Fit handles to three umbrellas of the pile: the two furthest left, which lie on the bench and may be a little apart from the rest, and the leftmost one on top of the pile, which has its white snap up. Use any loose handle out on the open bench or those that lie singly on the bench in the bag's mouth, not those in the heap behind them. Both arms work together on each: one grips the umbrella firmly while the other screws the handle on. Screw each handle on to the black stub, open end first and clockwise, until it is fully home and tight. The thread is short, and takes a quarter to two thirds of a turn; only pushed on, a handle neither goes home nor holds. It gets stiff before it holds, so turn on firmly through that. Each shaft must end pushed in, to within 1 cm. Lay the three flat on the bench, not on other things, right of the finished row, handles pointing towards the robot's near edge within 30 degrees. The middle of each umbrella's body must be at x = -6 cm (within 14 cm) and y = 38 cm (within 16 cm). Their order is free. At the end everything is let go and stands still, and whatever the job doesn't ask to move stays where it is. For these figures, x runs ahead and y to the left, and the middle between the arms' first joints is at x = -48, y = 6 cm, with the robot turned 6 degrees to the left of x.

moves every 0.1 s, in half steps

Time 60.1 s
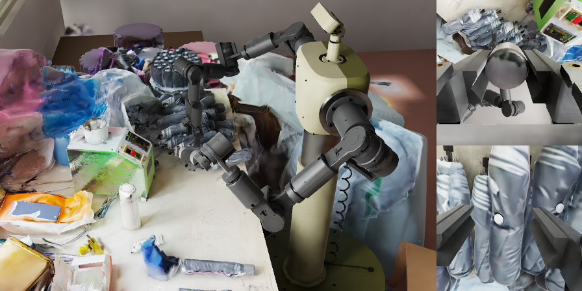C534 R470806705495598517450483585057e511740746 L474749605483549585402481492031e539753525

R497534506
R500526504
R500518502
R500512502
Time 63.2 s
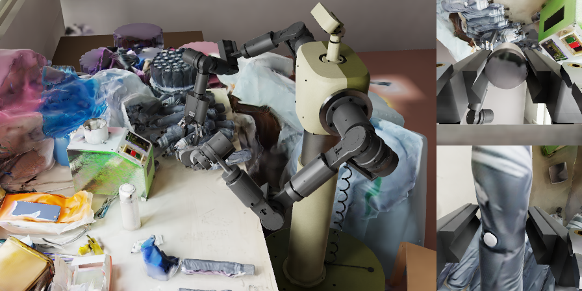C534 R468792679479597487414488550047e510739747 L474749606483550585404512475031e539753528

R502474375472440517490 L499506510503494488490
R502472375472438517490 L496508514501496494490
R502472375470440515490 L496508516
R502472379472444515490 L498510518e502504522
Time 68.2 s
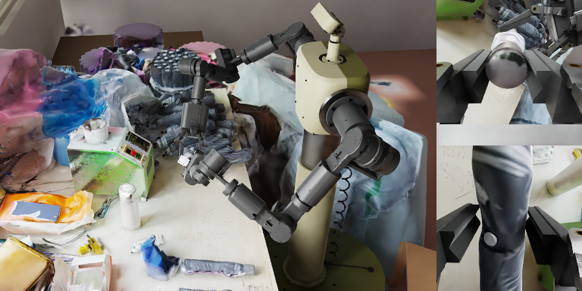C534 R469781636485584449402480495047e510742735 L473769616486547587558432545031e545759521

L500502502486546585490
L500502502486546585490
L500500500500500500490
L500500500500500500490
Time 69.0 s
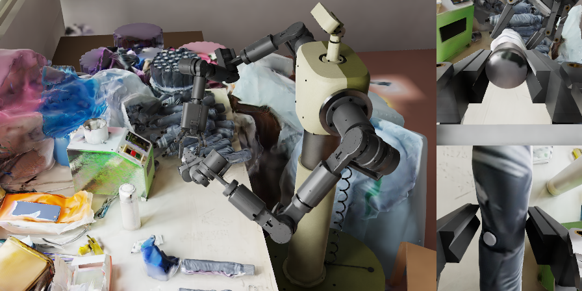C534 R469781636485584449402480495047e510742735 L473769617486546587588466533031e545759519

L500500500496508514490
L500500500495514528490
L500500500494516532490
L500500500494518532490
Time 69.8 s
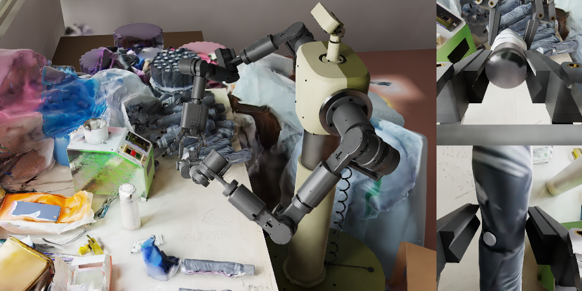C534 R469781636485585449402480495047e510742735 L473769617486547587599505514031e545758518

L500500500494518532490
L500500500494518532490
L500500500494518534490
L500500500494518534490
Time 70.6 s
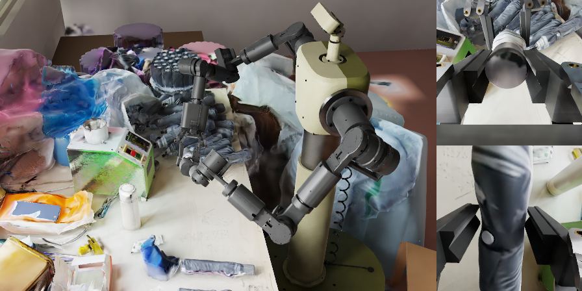C534 R469781636485584449402480496047e510742735 L473769617486547587596529500031e545758517

hold
hold
L500500500496510520490
L500500500494518536490
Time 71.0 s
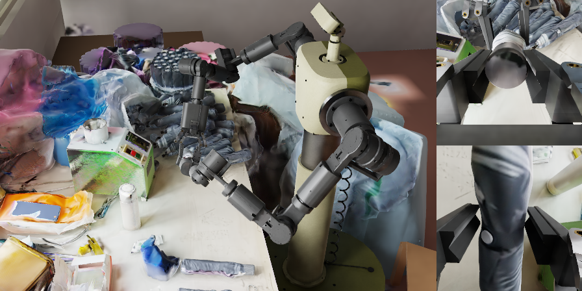C534 R469781636485584449402480496047e510742735 L473769617486547587593537495031e545757517

L500500500497512524490
L500500500499504506490
hold
hold
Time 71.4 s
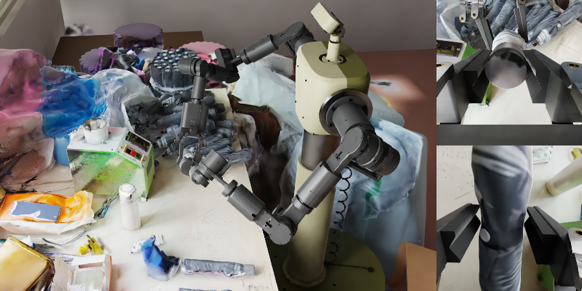C534 R469781636485584449402480496047e510742735 L473769617486547587590542492031e545757517

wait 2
L500500500500502504519
L500500500500502504519
L500500500500500502517
L500500500501496494506
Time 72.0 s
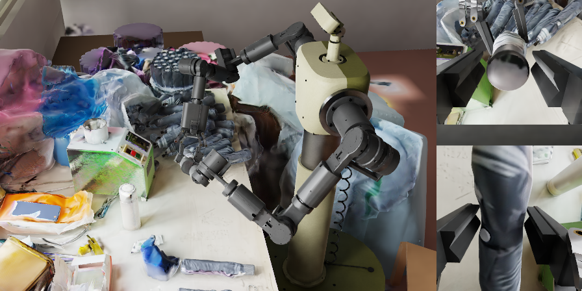C534 R469781636485584449402480495047e510742735 L473769617486547587588546490047e545757517

hold
hold
hold
L501494490
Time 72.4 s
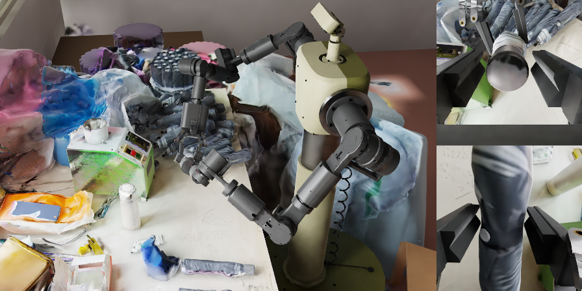C534 R469781636485584449402480496047e510742735 L473769617486547587589545490048e545757516

L502488478
L507476457500500500513
L511466437500500500513
R500500498501492506490 L509472439502492486516
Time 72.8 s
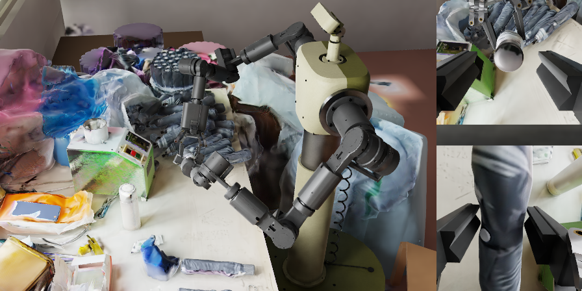C534 R469781636485584449402479494047e510741735 L475764607485547587590543492059e546756510

R502500496503484510490 L506480444503486474509
R505500491506466521490 L502500468507472453507
R506502487509450531490 L497516490512458429500
R511502477510442535490 L496524498512458425505
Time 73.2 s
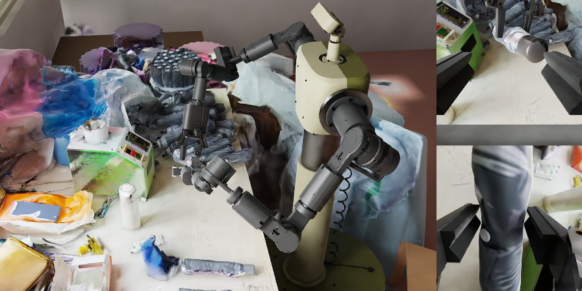C534 R471782634485584449415463463047e509740735 L475764600485548587599500517066e548756507

R516504470512436540490 L496524498512458425500
R521504454511434542490 L496524496512456425505
R526506445511434542490 L496524496511456425500e504514521
R531508439511434542490 L496524496511458425505e501514524
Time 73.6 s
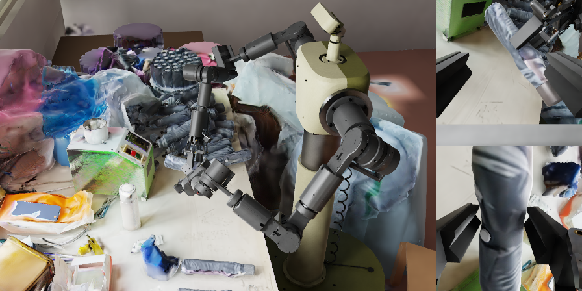C534 R476783624485584448460447425047e508736730 L474769599484549586570444545070e549758510

R531508435511434542490 L496522498512458425500
R529506441510440537490 L493524505511462435500
R526506449509448531490 L494526513508468445500
R516504466506468519490 L492530533506482466500
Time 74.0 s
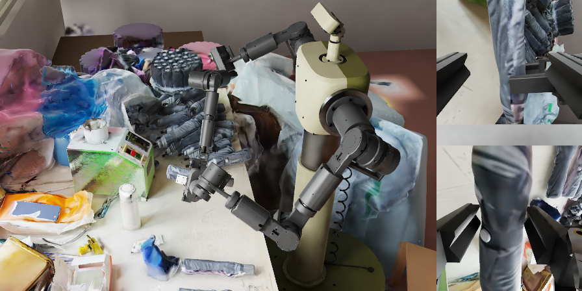C534 R482784612486584448509449415047e507733722 L473775601485550585523418552072e549760514

R508500483503486508490 L490534549503494488500
R503500492502494504490 L490532555
Re504508496 L490532555
L494522540
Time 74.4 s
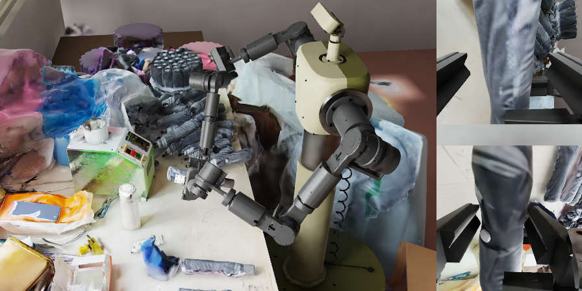C534 R482785610485584449514450414047e508733720 L471782612485550586519416552072e548762521

L497512524
L499506510
hold
L498500500500500500460
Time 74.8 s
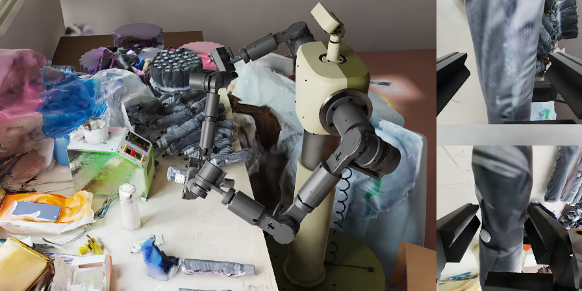C534 R482785610485585449514450414047e508733720 L470784614485550586519416552067e548762522

L498500502500500500460
L500498502500500500460
L500500500500500500460
L500500500500500500460
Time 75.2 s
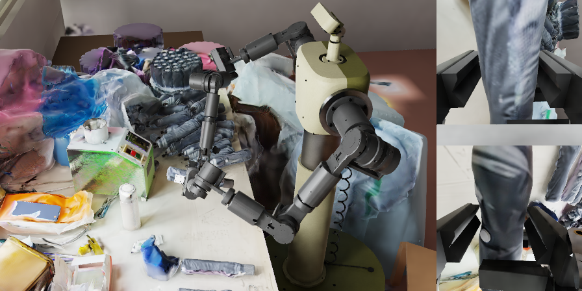C534 R482785611485585449514451414047e508733720 L470784614485550585519417552049e548762522

L500500500500500500460
hold
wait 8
R500500500500500500514
R500498502500500500505
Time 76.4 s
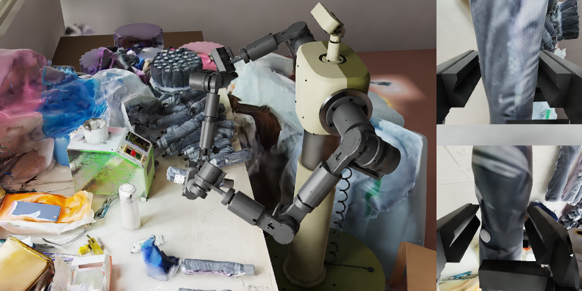C534 R482785611485585449514451414049e508733720 L470784614485550585519417552049e548762522

R505482511500500500527
R506468521500500500523
R506448539500502500516 L502502496496500500490
R508436555500506498500 L503502492
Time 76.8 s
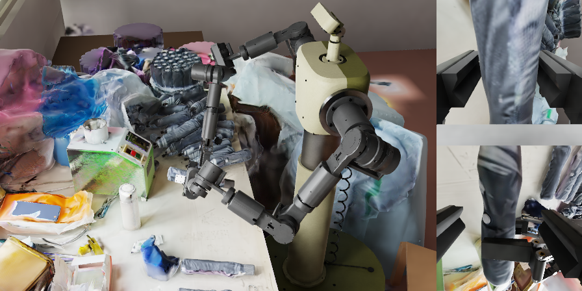C534 R484775616485584448514450415072e506730725 L471784614485551585519417553049e547762522

R485466579499528490496 L510514465482498496490
R465500599498550482500 L519524440467496492490
R457520612498560478491 L528534413453496491490
R453528615497564475494 L536542391443494488490
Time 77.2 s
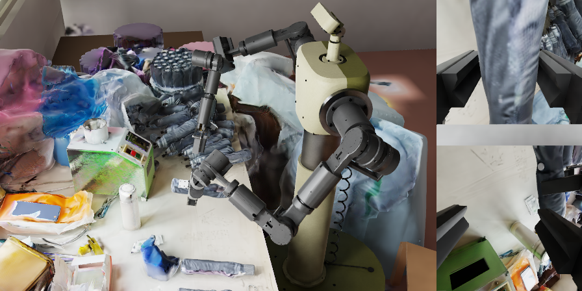C534 R477774636478585453473448419065e506731738 L476790599487573567511434574049e544757516

R451532617497566475491 L537544383439494487490
R451532617499566476495 L535542383439496487490
R453530617499566476491e518522552 L537542385439496487490
R455530618499566476495e521522549 L537542385439494487490
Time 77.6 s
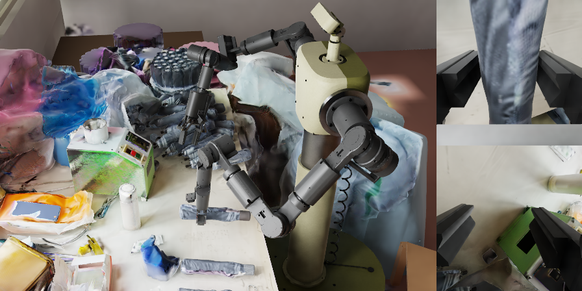C534 R466780661473589463428456446055e509735751 L485800574495596526502474597049e538749513

R453532615497566475491 L529548405449496490490
R451530613497566475494 L523554424461496492490e496506518
R437532598496566479494 L515564455478498496490e510526515
R422532582496568481500 L508574483490500499490
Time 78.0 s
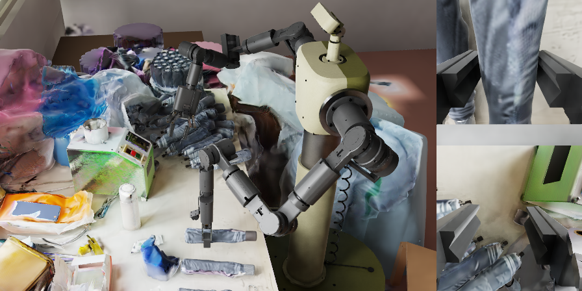C534 R453787684473593475405470492047e512737757 L489813560500600501499499600049e538749515

R415540557496562485500 L503576494
R412548534495554489500 L500576498
R434564511499532494500 L500552500
R458574493500514498500 L502528500e513522513
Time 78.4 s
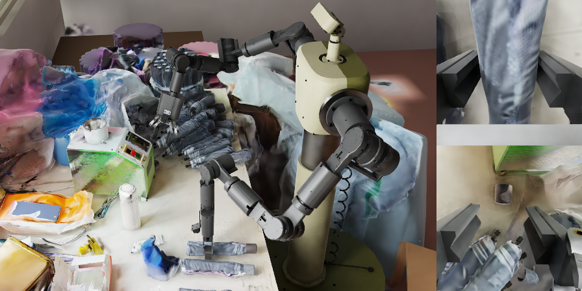C534 R436799690471594482406476525046e510738751 L489826560500600500499500600049e542754516

R477558491498506498500 L500514500e510518515
R491540493 L500508500
R496520498
R500506500
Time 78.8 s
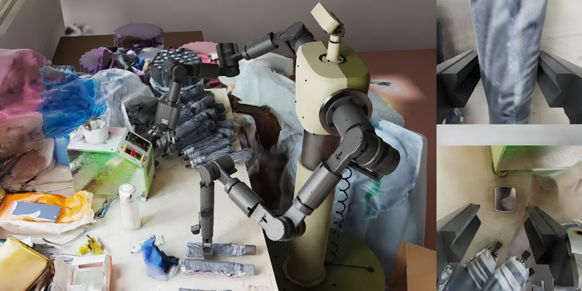C534 R435807688473594481406478526046e511741748 L489827560499600500499500600049e543756518

hold
hold
R498512500
R494524497
R487542492502498500500 L500500500500500500507
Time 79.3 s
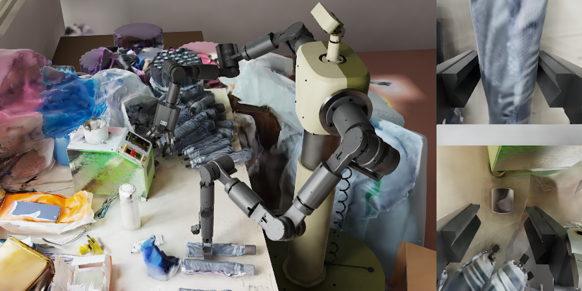C534 R433810688472594481406477526046e511741746 L489827560499600500499500600049e543756518

R483558490 L500498500
R489548491 L500482500500500500520
R493532491 L500468500500500500520
R493526493 L500444500500500500515
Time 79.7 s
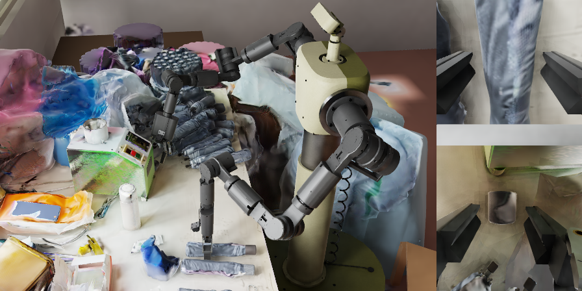C534 R430819686472594482406477525046e512743742 L489822560500600500499500600066e541755518

R492526495 L500424500e481480510
R494524495 L498426500e481480512
R494522495 L500434500
R496516498 L500458500
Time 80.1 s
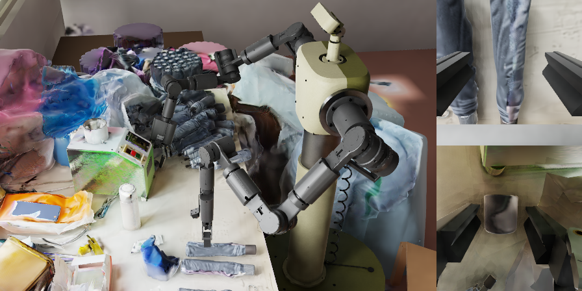C534 R429824685472594482406477525046e512744739 L489808560499600500499500600068e538751519

R498510498 L498480500
R498504498 L500492500
hold
hold
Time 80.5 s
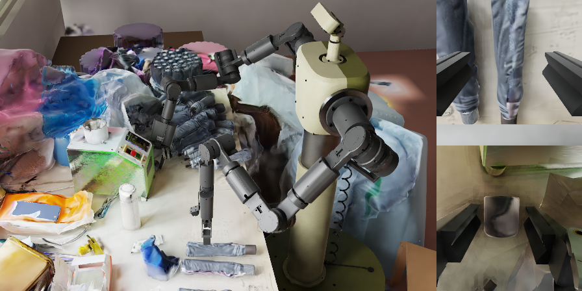C534 R429825685472594482406477525046e512744739 L489806560499600500499500600068e537750519

hold
R500504500
R498506500
R500504500500498500495
R500500500500498500495
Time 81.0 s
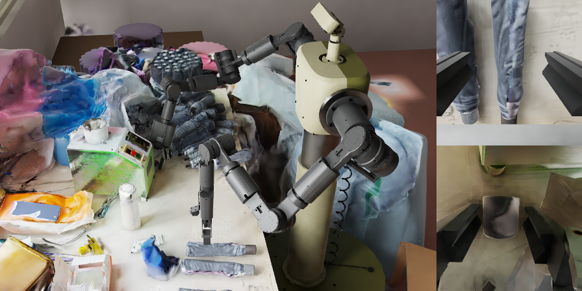C534 R428826685472594482406477524043e512744738 L489806560499600500499500600068e537750519

R500500500500500500492
R500500500500500500492
R500500500500500500492
R500500500500500500492
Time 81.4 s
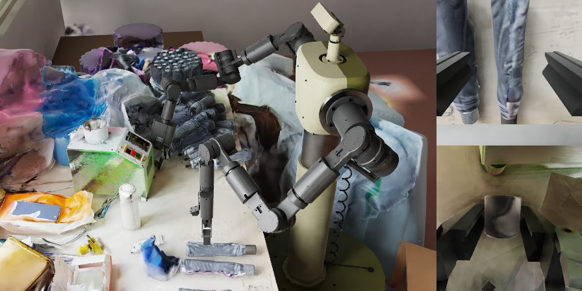C534 R428826685472594482406477524036e512744738 L489806560499600500499500600068e537750519

R500500500500500500495
R500500500500500500495
R504486502500500500506 L496490516508500501500
R508472505 L494478532518502502500
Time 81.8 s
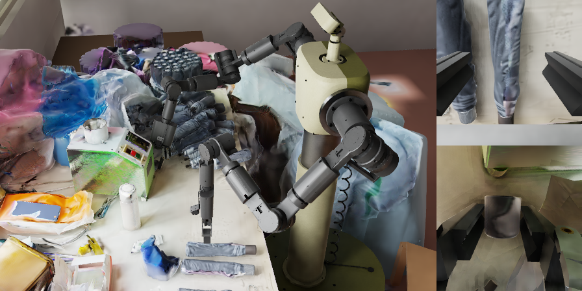C534 R429824685473594482406477524036e512744739 L489805562499600504499496600068e537750519

R517444512 L487454563535502508500
R524420519 L482434591549502512500
R532416516496512498500 L480428602555504512495
R537420512491522495500 L480424606557504510495
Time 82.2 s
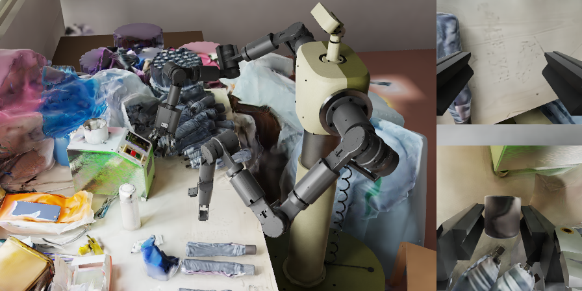C534 R435808688473594481407479531036e512742747 L484790581492591540503460592065e540753519

R548432503485540488500 L480422604559504511494
R557442496480556484500 L480422604559504513500
R559448491478562481500 L482422605557502512500
R562450485476566479500 L482422607557502510500
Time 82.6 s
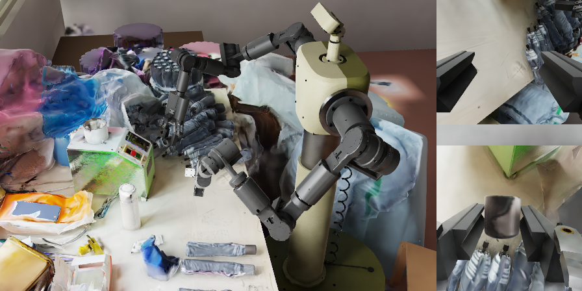C534 R447794686475594477429498571036e513743750 L480773605486564576511425565062e545760524

R557458478476566479500 L482464605542502507500
R552464470476568479500 L482504605524502505500
R547470455479568475500 L488516571510502501500
R540476446479566475500e503524434 L494516536
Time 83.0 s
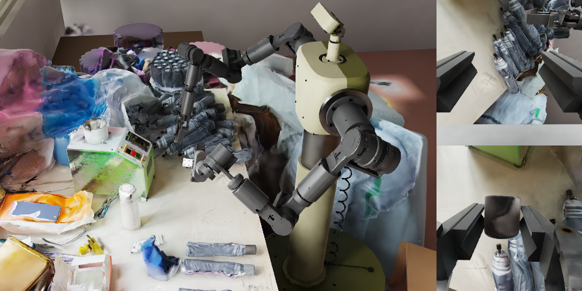C534 R458786678478594473478522595036e514747743 L477773623486550585514416552062e548765534

R533482435479566475500e507524422 L496508514
R532488427479566471500 L500502504
R531488421479566471500 Le500498482
R527490421481566472500 Le500498480
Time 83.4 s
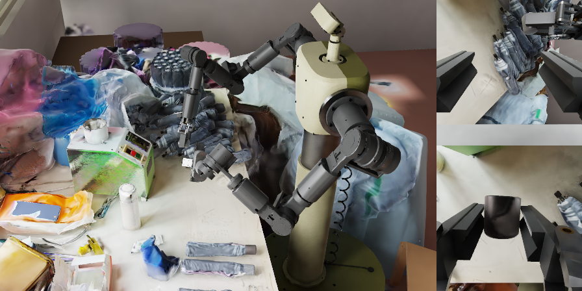C534 R464783663482593468535536586036e516751726 L477773624486550585514416552062e548764533

R527492421481566472500
R529490419479566471500
R529490419479566471500
R527490419479566471500
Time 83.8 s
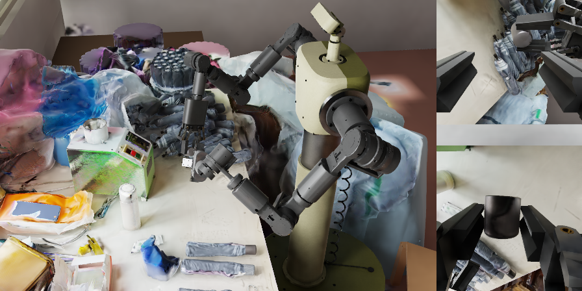C534 R470782646485591462581533548036e522753708 L477773624486550585514416552062e548764533

R527490423481564472500 Le500498482
R526490426481562474500 Le500498482
R520492446486542482500
R512496465491526489500e503500494
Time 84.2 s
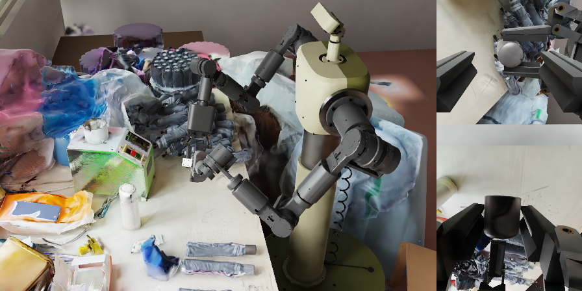C534 R475780632484589457597521509036e529754696 L477773624485550585514416552062e548764531

R506498485496512496500e492500513
hold
hold
hold
